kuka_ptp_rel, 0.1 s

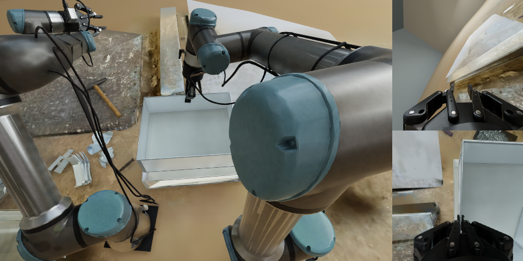R joints 108 -81 102 -112 -78 -79, 445 89 189, -7 20 -98, -99 -14 4, 4. L joints 113 -53 77 -166 -143 -90, 769 503 324, 74 -55 -38, -58 -25 -78, 41. Camera -111 -8 766, 58 7 -81, 8 -100 -3

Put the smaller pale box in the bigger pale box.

R: PTP_REL {A1 0.00, A2 0.27, A3 0.33, A4 -0.60, A5 0.00, A6 0.00}
R: GRIP(0.3)
L: GRIP(41.6)
